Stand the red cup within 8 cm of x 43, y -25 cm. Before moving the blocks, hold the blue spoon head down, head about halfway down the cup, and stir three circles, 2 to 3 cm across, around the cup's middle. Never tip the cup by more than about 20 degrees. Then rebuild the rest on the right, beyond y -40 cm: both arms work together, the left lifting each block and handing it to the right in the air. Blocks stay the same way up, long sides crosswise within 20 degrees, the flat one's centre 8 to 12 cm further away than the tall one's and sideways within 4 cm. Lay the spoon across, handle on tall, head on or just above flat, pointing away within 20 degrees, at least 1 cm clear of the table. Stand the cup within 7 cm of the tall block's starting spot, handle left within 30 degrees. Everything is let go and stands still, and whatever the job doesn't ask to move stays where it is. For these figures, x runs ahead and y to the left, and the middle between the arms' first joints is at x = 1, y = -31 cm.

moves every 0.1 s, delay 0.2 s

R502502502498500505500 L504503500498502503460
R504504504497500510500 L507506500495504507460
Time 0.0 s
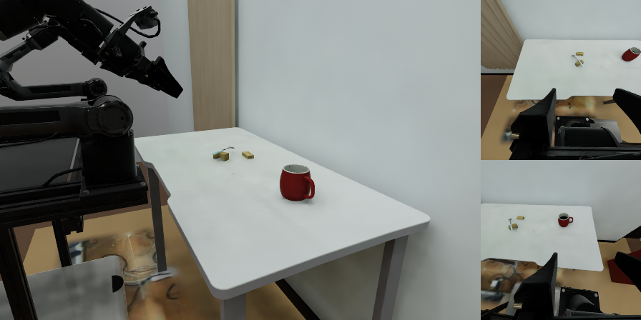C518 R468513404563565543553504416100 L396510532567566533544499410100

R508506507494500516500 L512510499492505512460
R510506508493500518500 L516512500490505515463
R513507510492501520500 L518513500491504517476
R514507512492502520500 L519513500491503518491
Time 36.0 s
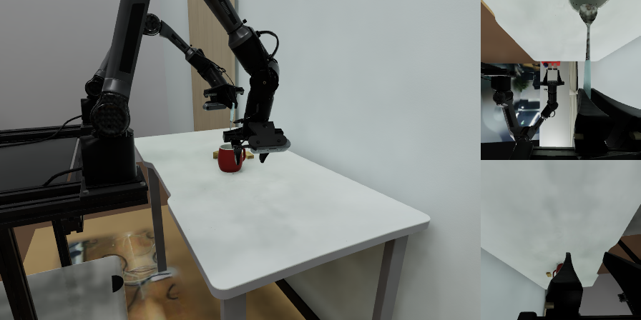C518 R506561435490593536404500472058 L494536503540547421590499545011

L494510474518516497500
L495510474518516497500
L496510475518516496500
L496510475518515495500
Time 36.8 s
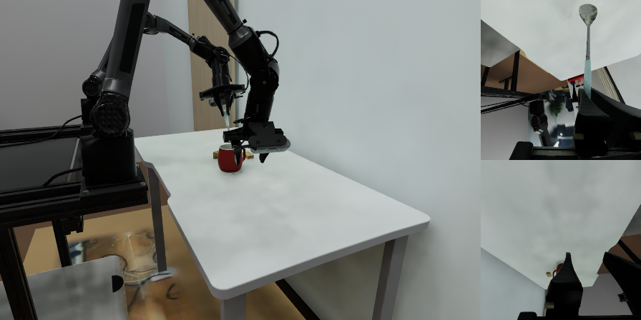C518 R506561435490593536404500472058 L489538483512573432599483499011

L499525480519514494500
L500527481519514494500
L501530483519513494500
L501532485520513493500
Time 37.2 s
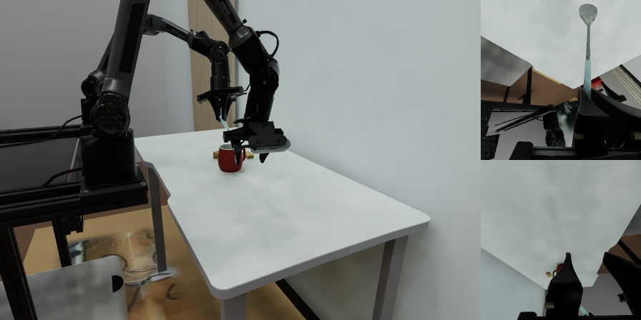C518 R506561435490593536404500472058 L487542475504584447595480476011

L502535487520513493500
L502537488520513493500
L503539490519513493500
L503541491519513492500
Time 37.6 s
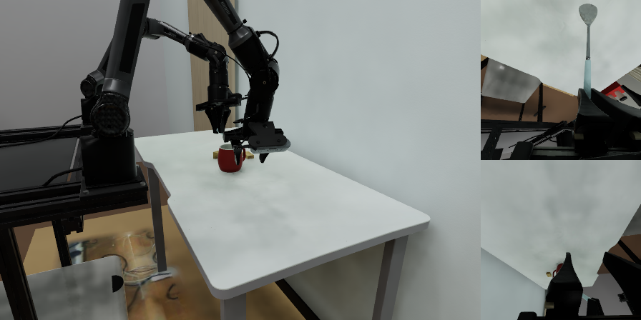C518 R506561435490593536404500472058 L485550469502594466588482455011

L504542491519513492500
L504541490519514492500
L504541490519514491500
L503540490518515491500
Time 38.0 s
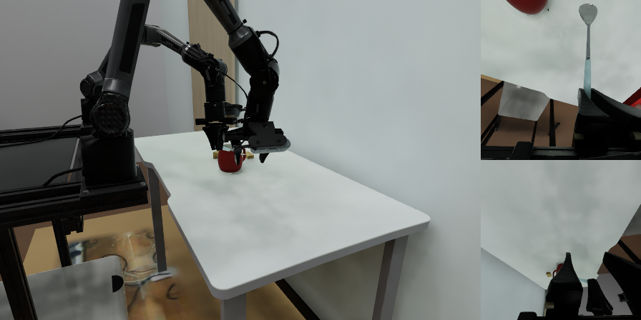C518 R506561435490593536404500472058 L484562465503599486578489439011

L503540490517516490500
L503540489517516490500
L504543490514514491500
L504545491512513492500
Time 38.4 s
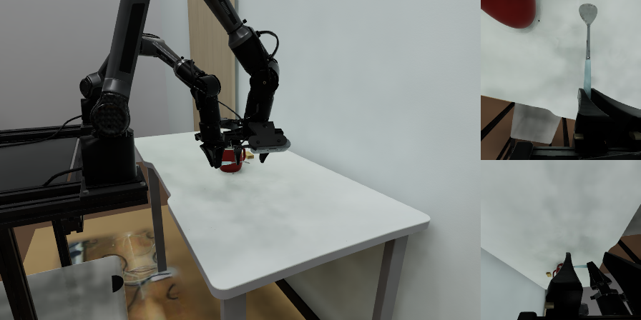C518 R506561435490593536404500472058 L484573462511599506565498424011

L504541495507508495500
L504536498503505497500
L504527499500502498500
L504522498
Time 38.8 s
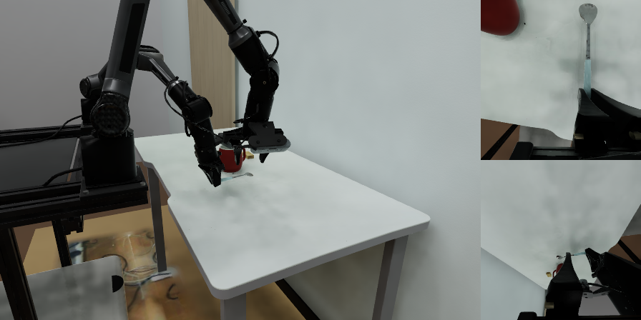C518 R506561435490593536404500472058 L483586460518597518556505417011

L504515498
L504510499
L503508499499501498518
L503507499499501498518
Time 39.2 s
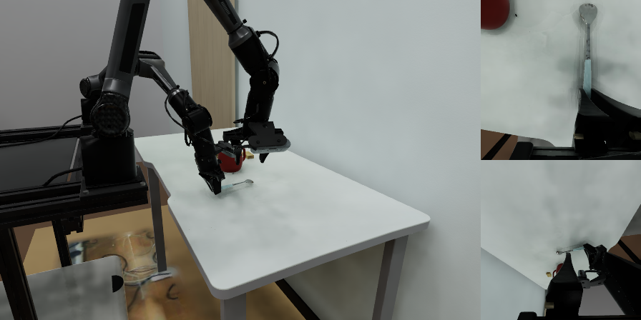C518 R506561435490593536404500472058 L484591460519597518555505417011

L502506500499501499512
L501506500
L500491502498500500500
L499477503496498500500
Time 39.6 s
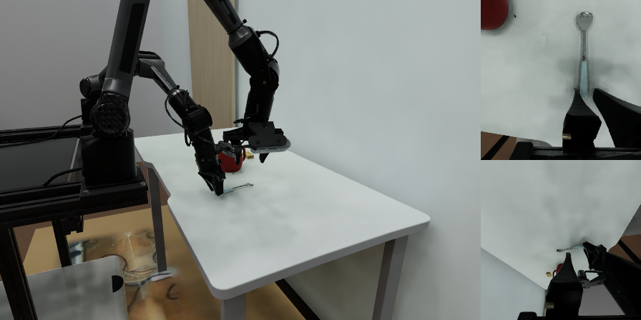C518 R506561435490593536404500472058 L484591460520596518555504417029

L496463509491492501500
L495455514486487502500
L490461526485483504525
L486469536486481506525
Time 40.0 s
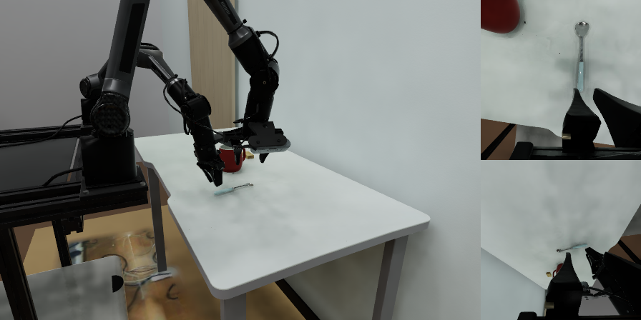C518 R506561435490593536404500472058 L483581460519597514559500419029

L484480540488481506514
L483487540490481506500
L487493531492485504500
L487494530492485504500
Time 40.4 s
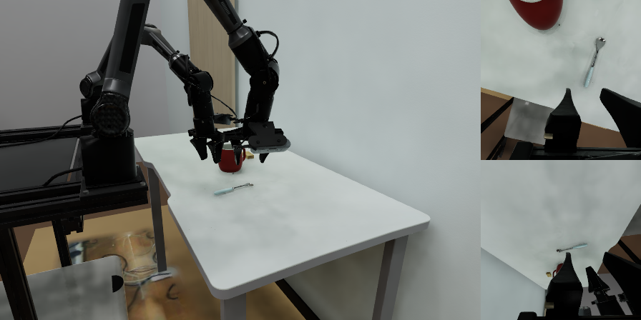C518 R506561435490593536404500472058 L478569472510599504576495435054

L486493532492483504500
L489495526493486502500
L489494529493484502500
L488493532492482502500
